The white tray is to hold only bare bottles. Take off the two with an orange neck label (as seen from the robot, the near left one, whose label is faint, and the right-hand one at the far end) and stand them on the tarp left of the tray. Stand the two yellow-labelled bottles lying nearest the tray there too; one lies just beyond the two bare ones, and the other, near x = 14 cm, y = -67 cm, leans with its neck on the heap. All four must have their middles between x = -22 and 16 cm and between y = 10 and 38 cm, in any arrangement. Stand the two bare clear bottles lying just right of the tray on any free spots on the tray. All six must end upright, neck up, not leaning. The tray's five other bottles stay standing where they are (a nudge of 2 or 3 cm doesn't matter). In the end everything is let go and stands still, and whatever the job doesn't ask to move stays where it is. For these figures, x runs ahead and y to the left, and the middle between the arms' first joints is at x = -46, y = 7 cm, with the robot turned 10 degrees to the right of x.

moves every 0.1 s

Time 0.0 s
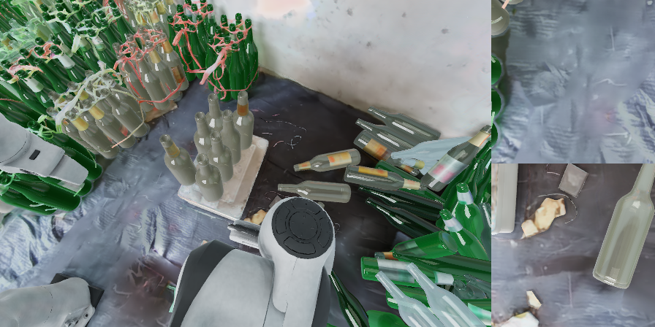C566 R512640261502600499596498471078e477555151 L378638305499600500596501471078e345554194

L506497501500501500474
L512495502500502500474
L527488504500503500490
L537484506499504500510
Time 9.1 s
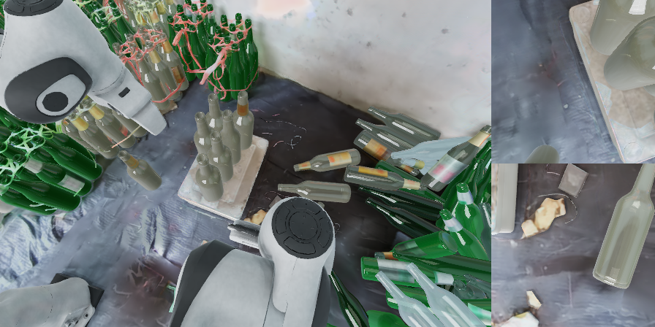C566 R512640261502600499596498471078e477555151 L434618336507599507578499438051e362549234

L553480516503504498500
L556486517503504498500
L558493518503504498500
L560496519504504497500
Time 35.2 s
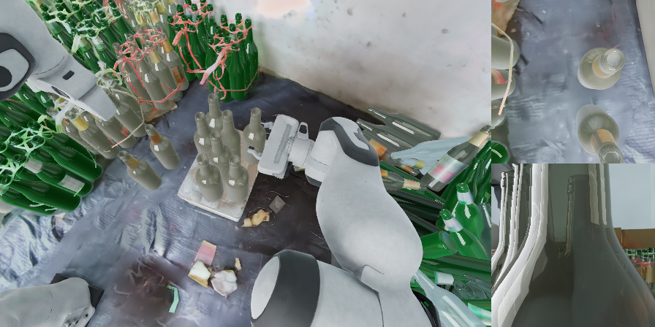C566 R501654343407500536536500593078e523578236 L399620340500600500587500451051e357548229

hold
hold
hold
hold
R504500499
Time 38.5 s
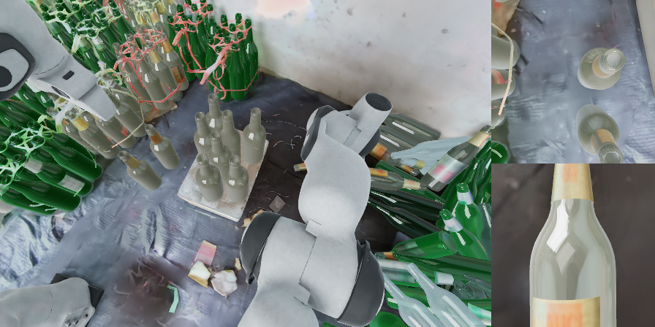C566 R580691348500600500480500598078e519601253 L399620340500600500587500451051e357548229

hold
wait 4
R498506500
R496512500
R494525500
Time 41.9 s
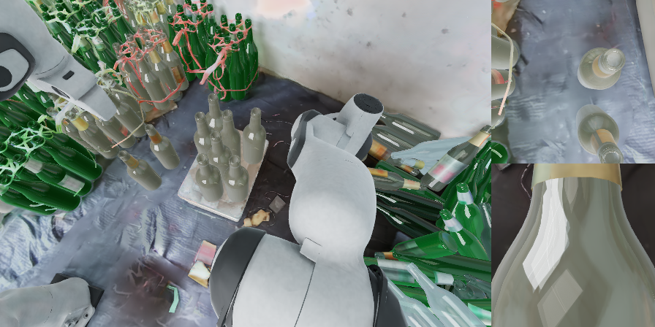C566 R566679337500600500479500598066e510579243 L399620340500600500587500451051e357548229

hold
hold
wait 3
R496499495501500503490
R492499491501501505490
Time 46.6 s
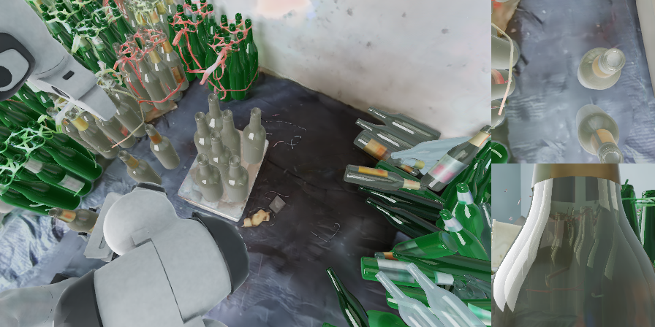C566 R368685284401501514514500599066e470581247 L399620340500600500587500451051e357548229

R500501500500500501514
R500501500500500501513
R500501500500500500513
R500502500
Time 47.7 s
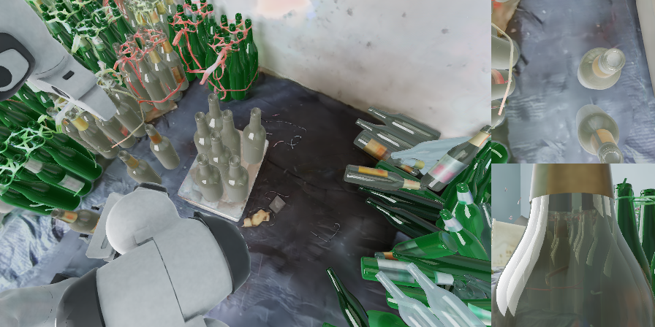C566 R370685284401501514514500599077e471581246 L399620340500600500587500451051e357548229

R526496496
R538495492499500497500
R546494488499499494500
R553491481498499490500
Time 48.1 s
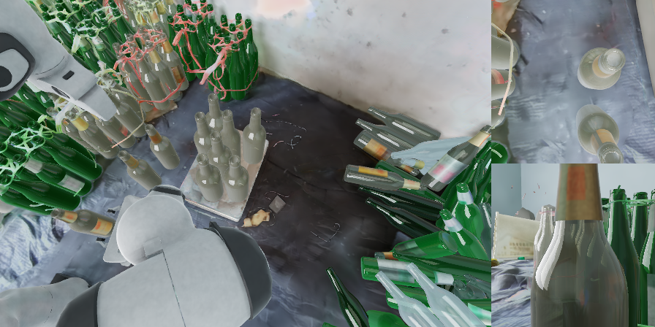C566 R386684280401507513513500599077e477573240 L399620340500600500587500451051e357548229

R555490479497500487500
R558489475497500483500
R558488474497499482500
R561489477496499483500
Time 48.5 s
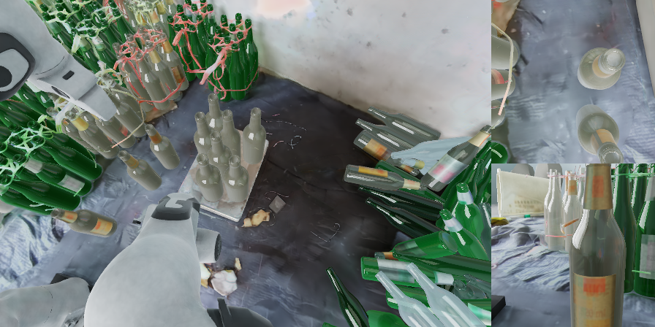C566 R411680271406532512513502599077e480557220 L399620340500600500587500451051e357548229

R562492480496500485500
R564495486496500487500
R565495489496500488500
R566495493497501490500
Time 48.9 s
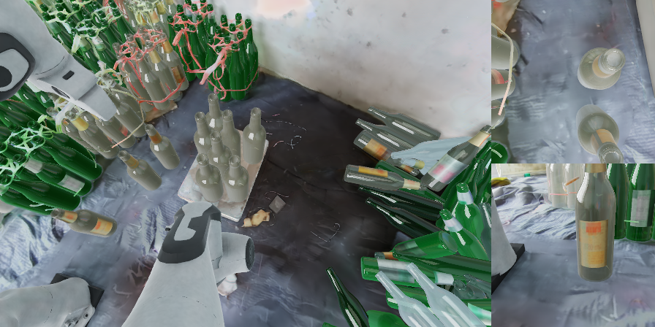C566 R438678265414550511515504599077e483550201 L399620340500600500587500451051e357548229

R566496494497501491500
R566497493496500491500
R565496495496500491500
R565496496497500490500
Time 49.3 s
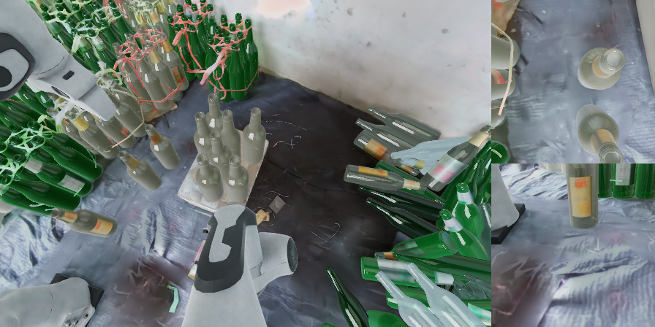C566 R466677264423563510517506598077e486548192 L399620340500600500587500451051e357548229

R565497496496500489500
R564497502495501484500
R563496508496501480500
R561496515495500475500
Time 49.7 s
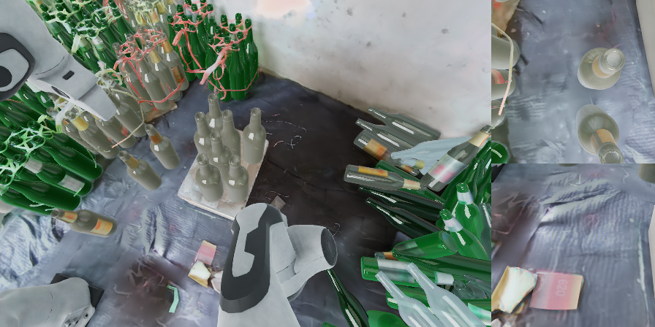C566 R494676266442581507520506598077e488548189 L399620340500600500587500451051e357548229

R562497517494500472500
R562498522494500469500
R561499523494501468500
R561499524494501470500
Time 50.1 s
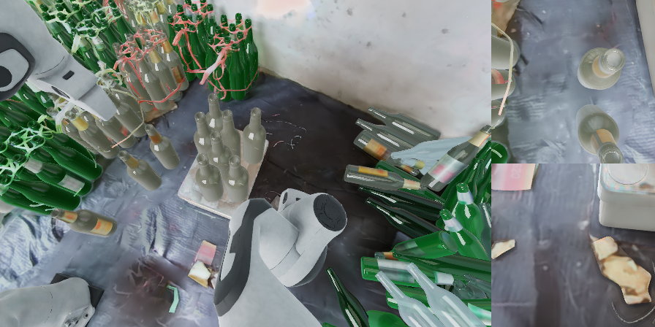C566 R520674276483599500524504597077e490548194 L399620340500600500587500451051e357548229

R562499524494501472500
R561502527495501478500
R559505530496501482500
R557508533497501489500
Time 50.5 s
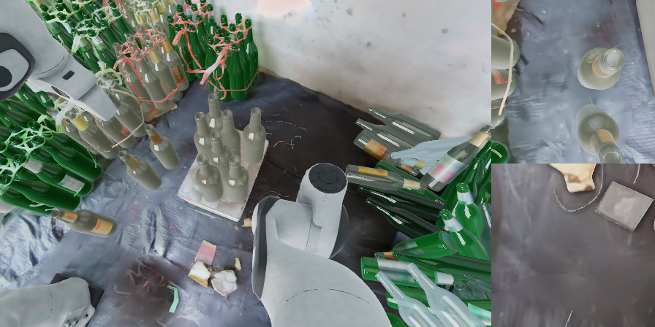C566 R545675288513599495526502597077e501552206 L399620340500600500587500451051e357548229

R557508535498501493500
R555509536499501497500
R554509536500501498500
R554509535499501499500
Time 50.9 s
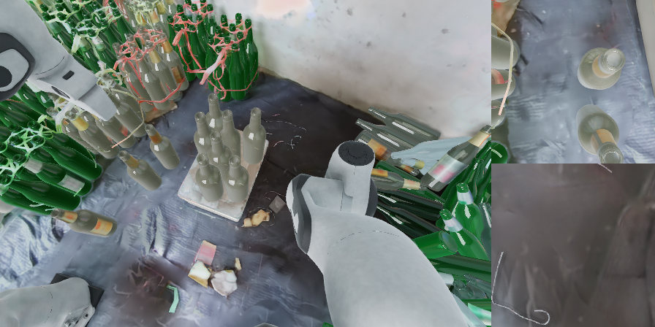C566 R569679303518598494528500596077e514562220 L399620340500600500587500451051e357548229

R555509535499502499500
R555509537
R554510537499501499500
R553510535
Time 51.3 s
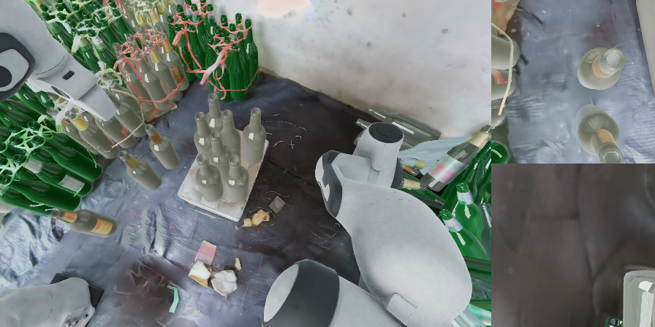C566 R591683317520598493530500595077e526576231 L399620340500600500587500451051e357548229

R552508535499501499500
R544506529
R536505524500501499500
R522503515
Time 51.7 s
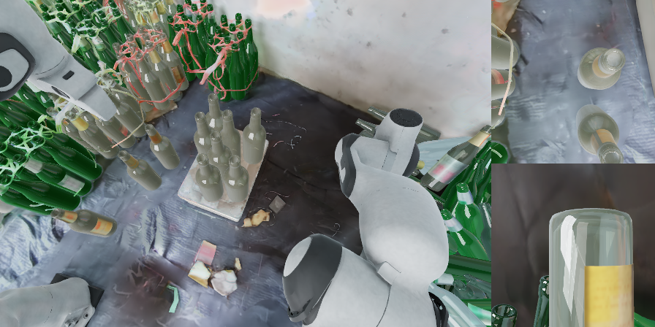C566 R608686329522597493531500595077e534593239 L399620340500600500587500451051e357548229

R514502510
R505501503
R502500501
hold
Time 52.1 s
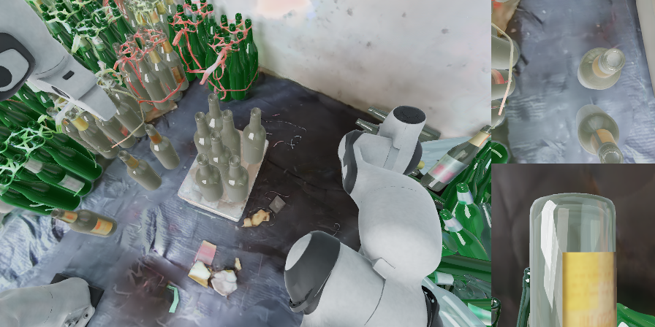C566 R611686331522597493531500595077e535597241 L399620340500600500587500451051e357548229

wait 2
R501505499
R503511499
R506524499
R509531499
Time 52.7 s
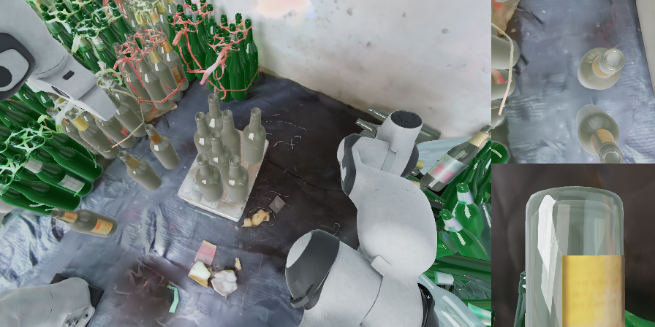C566 R612693330521597493531500595077e536601242 L399620340500600500587500451051e357548229

R509530498
R508524499
R505518500
R505517500
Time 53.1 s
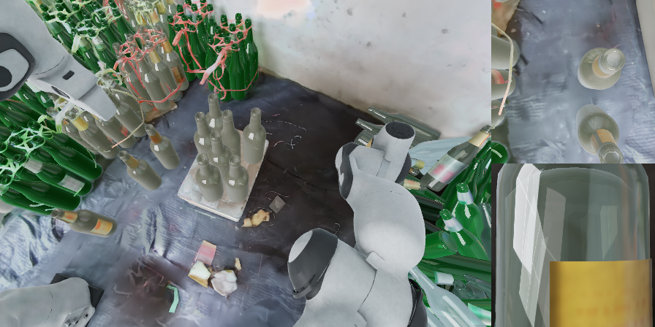C566 R614703329521597493531500595077e538608243 L399620340500600500587500451051e357548229

R504513499
R504508499
R502503500500500500460
R501501501500500500460
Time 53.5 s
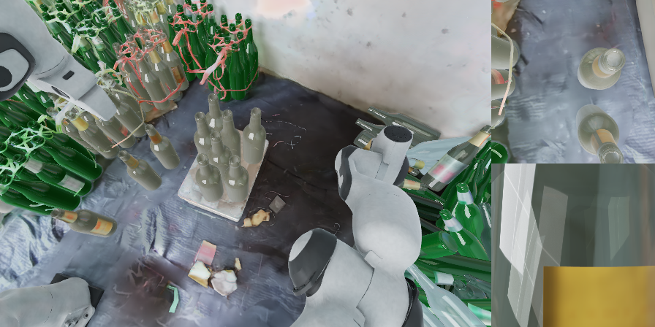C566 R615706329521597493531500595066e539610244 L399620340500600500587500451051e357548229

R501500501500500500460
R501500501500500500460
R499493501500500500460
R498486502
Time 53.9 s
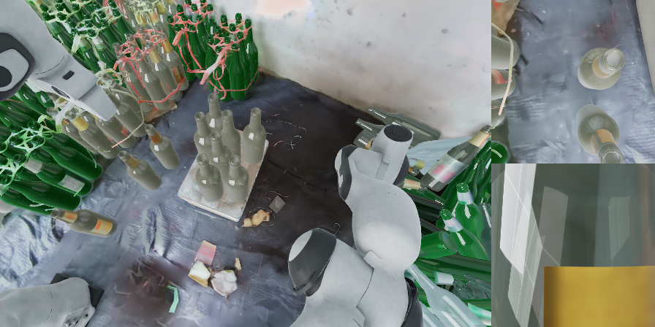C566 R615705329521597493531500595066e538609243 L399620340500600500587500451051e357548229

R490469499501503499490
R483456496501506499490
R474449489502513499490
R470451485504519499490
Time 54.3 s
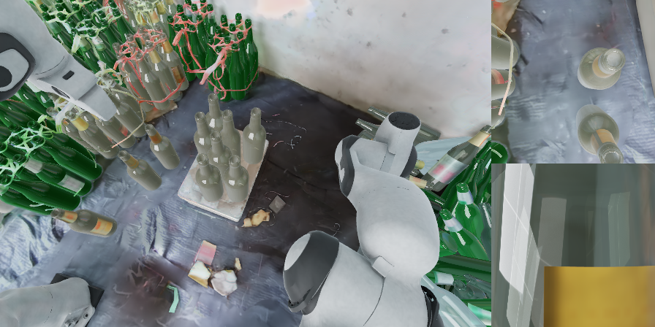C566 R608687328522597493545497589066e533594240 L399620340500600500587500451051e357548229

R470458481504519499490
R471460483504519498490
R480472487503514499490
R486482491501508499490
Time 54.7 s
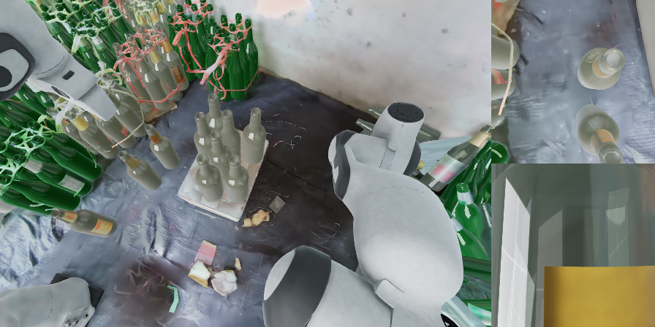C566 R598673323522597493564491576066e525578234 L399620340500600500587500451051e357548229

R496494495500504500490
R500497497
R500497499
R500497499
R500498499
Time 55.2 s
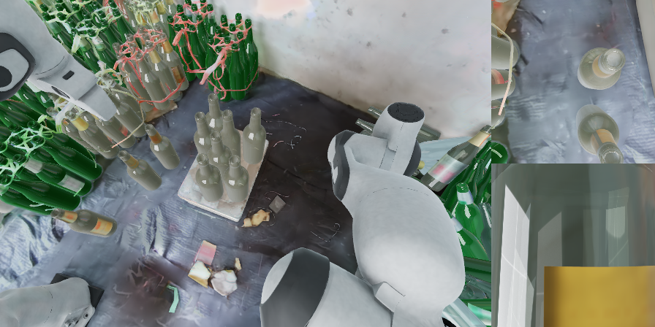C566 R597673322521597493566491575066e525577234 L399620340500600500587500451051e357548229

R500498499
hold
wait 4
R495499497501503500490
R489499494501506500490
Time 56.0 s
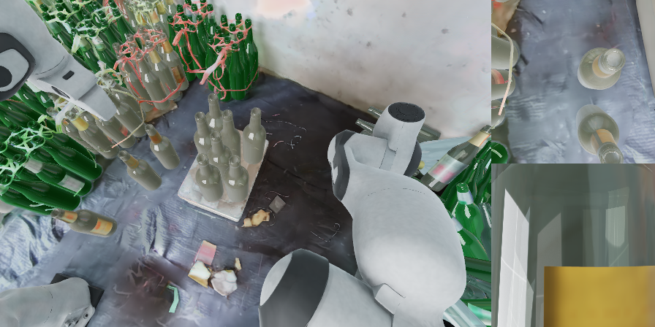C566 R596672321521597492568491573066e523575233 L399620340500600500587500451051e357548229

R476497487502512502490
R467496483504517503490
R455494475505523503490
R448494470505528503490
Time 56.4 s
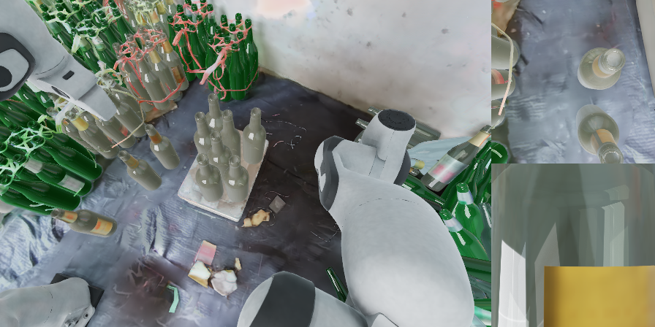C566 R580670313514599492587491548066e516566226 L399620340500600500587500451051e357548229

R441494468505530504490
R441493469506531505490
R442493467506530505490
R442494467506529505490
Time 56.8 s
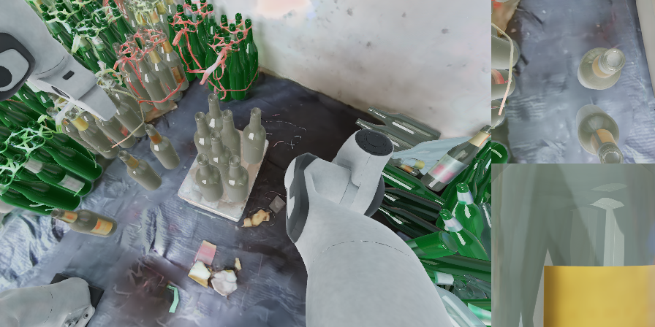C566 R556667299503600496600497502066e504555212 L399620340500600500587500451051e357548229

R441494468506526509490
R441494468506522513490
R443494467505518519490
R442495467505514523490
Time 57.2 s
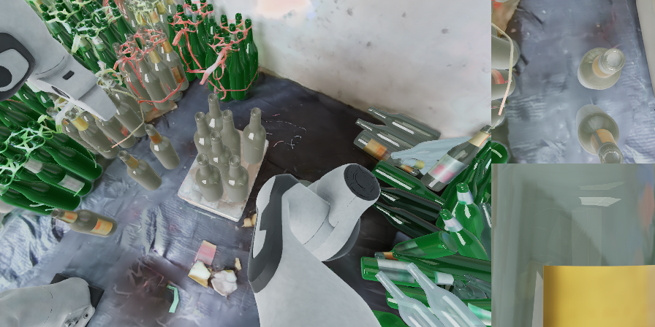C566 R530665285480598505594520471066e494549195 L399620340500600500587500451051e357548229

R440495468506510526490
R442495467507508527490
R442495466507509528490
R443495468506509528490
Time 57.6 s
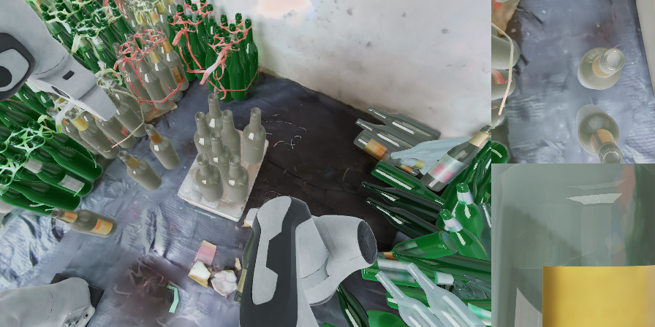C566 R505663271444581518572558463066e488548181 L399620340500600500587500451051e357548229

R441497476502509527490
R440499482498510527490
R439503492492510526490
R437504498488510526490
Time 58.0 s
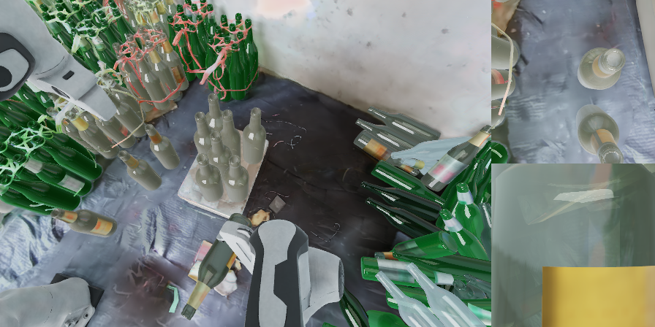C566 R478663264419554524537578449066e487548177 L399620340500600500587500451051e357548229

R436506507484510525490
R436508512482510525490
R435509513482509525490
R435509513482509526490
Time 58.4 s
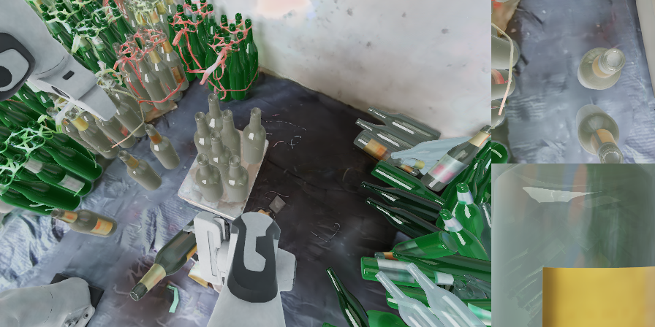C566 R451666267407527526499568427066e488549194 L399620340500600500587500451051e357548229

R435510512482509525490
R436511512482509523490
R437516512481507520490
R437520512480505517490
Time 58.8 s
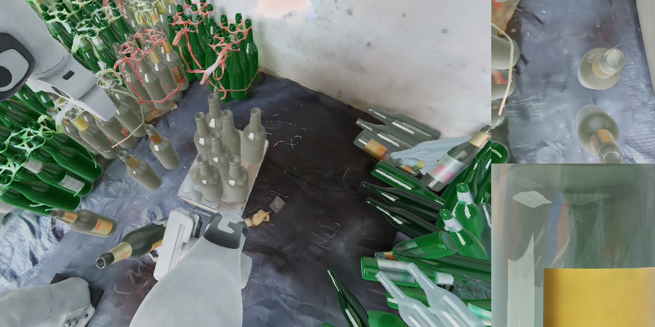C566 R424671271406504533471539413066e483555217 L399620340500600500587500451051e357548229

R440526513480503513490
R442529513481502510490
R450530512483501508490
R456530510485501506490
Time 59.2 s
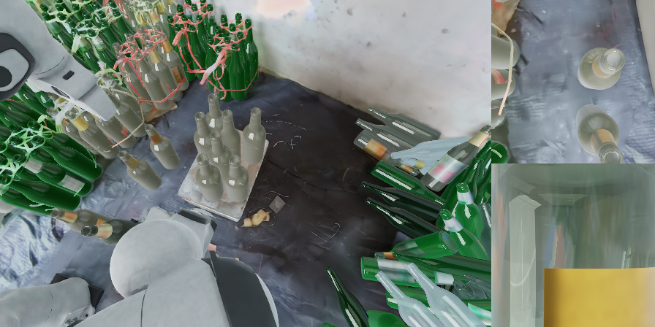C566 R401683276406500535465510407066e475568235 L399620340500600500587500451051e357548229

R470527507489500504490
R478523505492500503490
R490518502496500502490
R496515500
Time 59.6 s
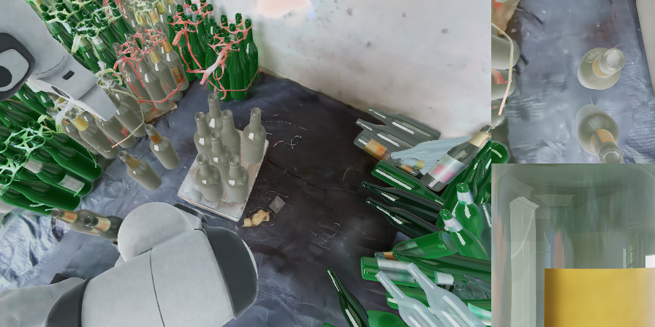C566 R394693278407500536464501407066e472577244 L399620340500600500587500451051e357548229

R499509499
R499506500
R498503500
R498502499
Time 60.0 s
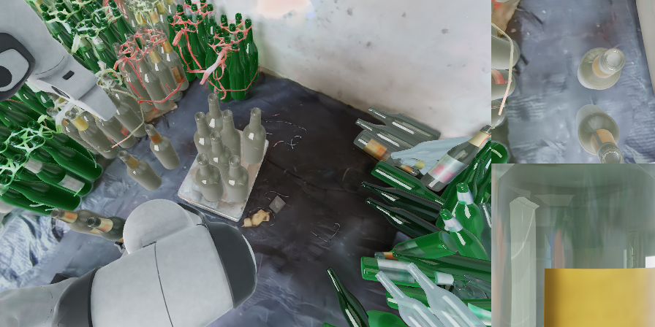C566 R394695278407500536464501407066e472579245 L399620340500600500587500451051e357548229

R499501499499499501514
R500501499499499501512
R500501499500499501512
hold
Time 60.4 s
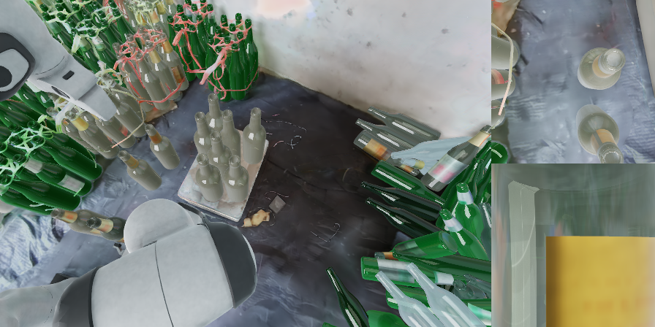C566 R394695278406500535465501406079e472579246 L399620340500600500587500451051e357548229

R500502498
R500502498
R500502498
hold
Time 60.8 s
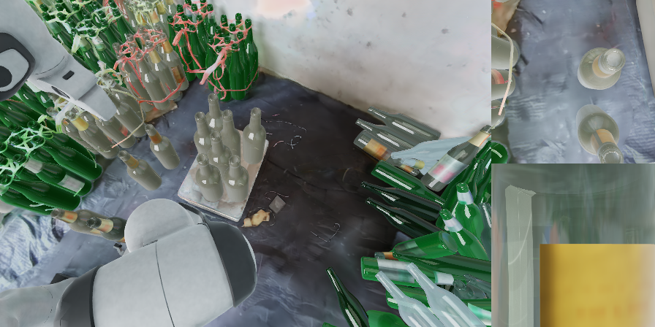C566 R394695277406500535465500406078e472580246 L399620340500600500587500451051e357548229

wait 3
R503500499
R507499497
R518497493
R526495490
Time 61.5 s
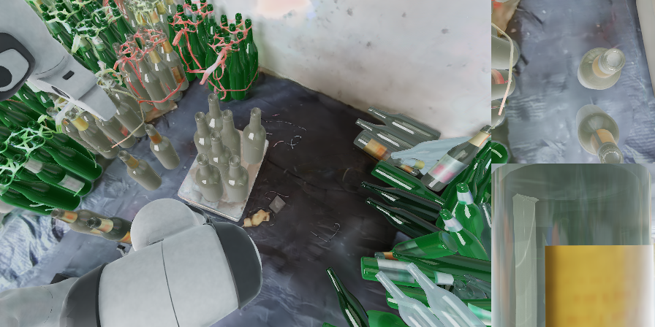C566 R399695276406500535465500406078e474578245 L399620340500600500587500451051e357548229

R532485486
R532477484
R527470484
R522469486
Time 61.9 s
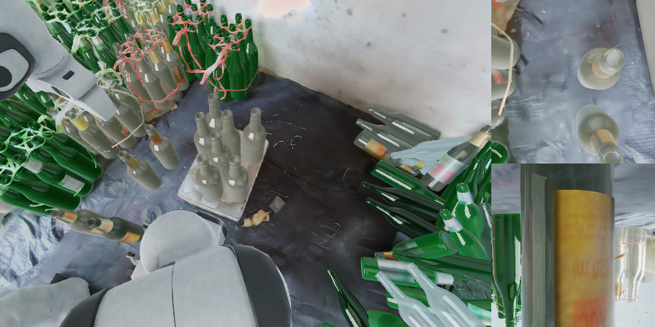C566 R411686270406499535465500406078e479569238 L399620340500600500587500451051e357548229

R513477490
R508485493
R503494497
R501498499
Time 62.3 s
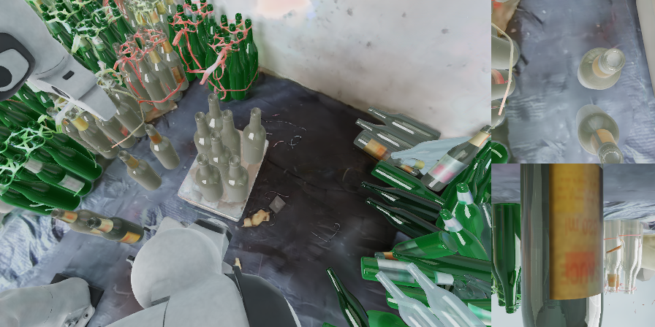C566 R414680268406500535465500406078e481563231 L399620340500600500587500451051e357548229

hold
hold
hold
hold
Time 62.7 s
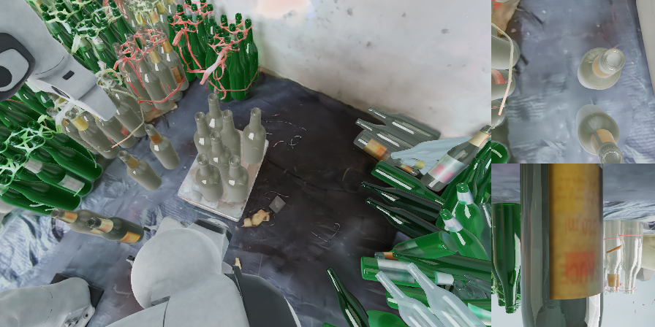C566 R414680268406500535465500406078e481563231 L399620340500600500587500451051e357548229

hold
hold
hold
hold
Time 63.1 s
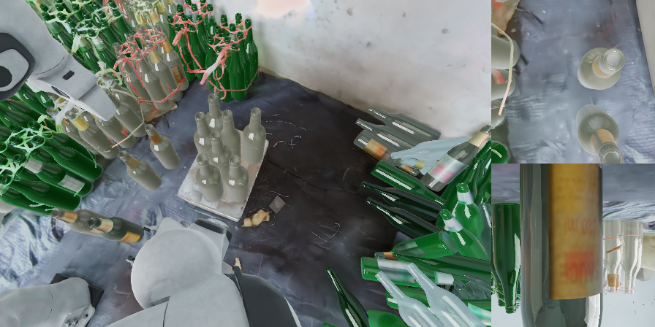C566 R414680267406500535465500406078e481563231 L399620340500600500587500451051e357548229

hold
hold
hold
hold
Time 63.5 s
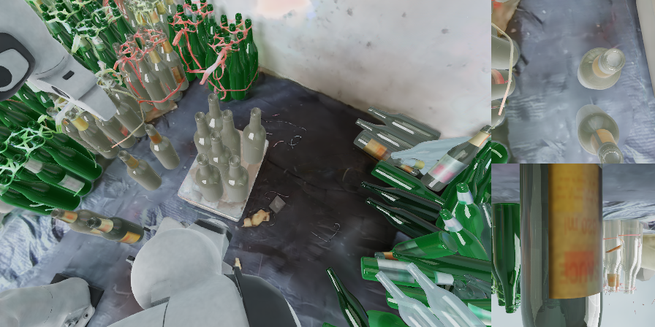C566 R414680267406500535465500406078e481563231 L399620340500600500587500451051e357548229

done
